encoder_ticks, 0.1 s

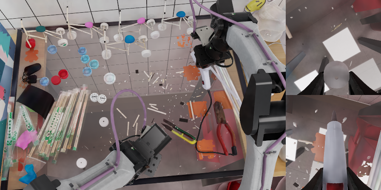R joints 0 131 109 -61 -9 -15, 471 -202 65, 11 16 -98, 27 -95 -13, 24. L joints -51 93 42 -26 -3 -20, 191 12 22, 19 -15 -97, -50 -86 3, 28. Camera 56 28 853, 38 -3 -93, -8 -100 0
2047,3544,3287,1353,1942,1879,24,1470,3101,2524,1753,2014,1816,28

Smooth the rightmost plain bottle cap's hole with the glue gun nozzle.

2039,3545,3268,1381,1965,1885,9,1471,3106,2512,1741,2002,1814,22
